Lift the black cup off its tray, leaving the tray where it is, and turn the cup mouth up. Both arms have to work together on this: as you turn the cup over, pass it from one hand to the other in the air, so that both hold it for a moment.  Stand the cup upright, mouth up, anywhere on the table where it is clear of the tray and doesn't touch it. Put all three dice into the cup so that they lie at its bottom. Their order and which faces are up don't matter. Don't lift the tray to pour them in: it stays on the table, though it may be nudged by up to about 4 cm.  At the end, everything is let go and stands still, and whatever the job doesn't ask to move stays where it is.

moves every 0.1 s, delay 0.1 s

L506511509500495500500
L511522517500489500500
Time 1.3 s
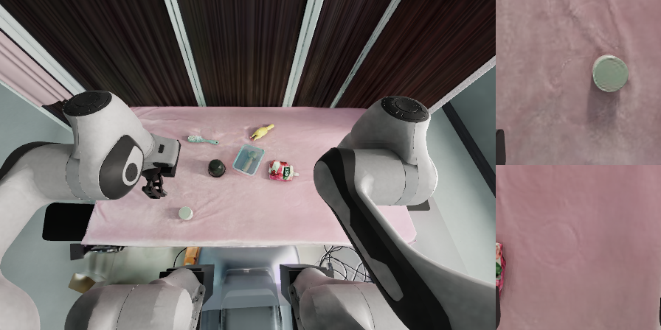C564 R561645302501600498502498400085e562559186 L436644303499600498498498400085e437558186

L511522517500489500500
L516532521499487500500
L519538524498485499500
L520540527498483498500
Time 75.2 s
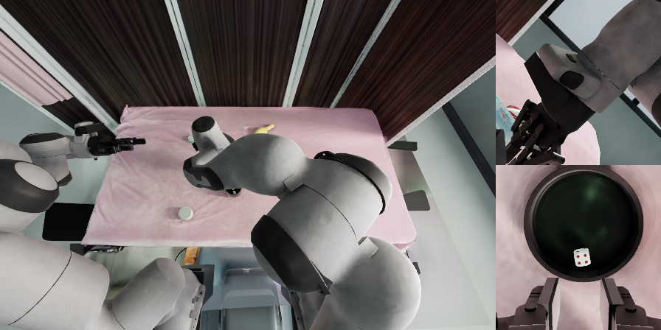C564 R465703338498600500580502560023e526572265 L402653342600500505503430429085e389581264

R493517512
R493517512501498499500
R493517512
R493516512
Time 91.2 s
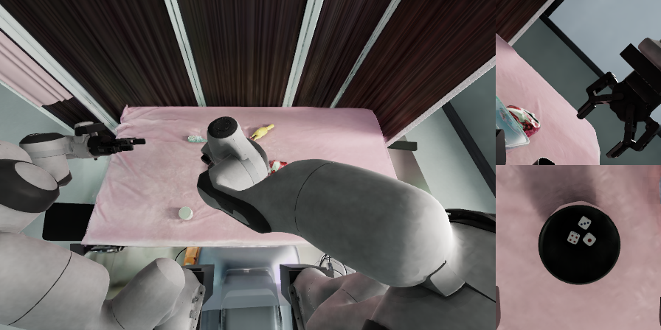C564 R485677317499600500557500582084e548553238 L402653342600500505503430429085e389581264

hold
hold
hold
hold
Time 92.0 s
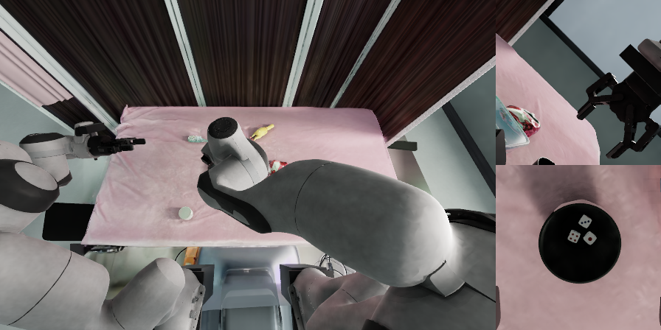C564 R485677317499600500557501582084e548553238 L402653342600500505503430429085e389581264

hold
hold
hold
hold
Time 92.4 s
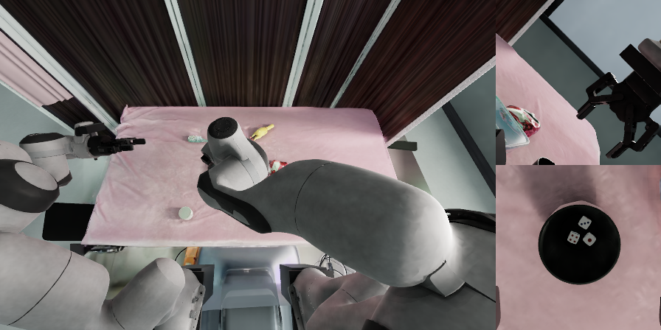C564 R485677317499600500557500582084e548553238 L402653342600500505503430429085e389581264

done
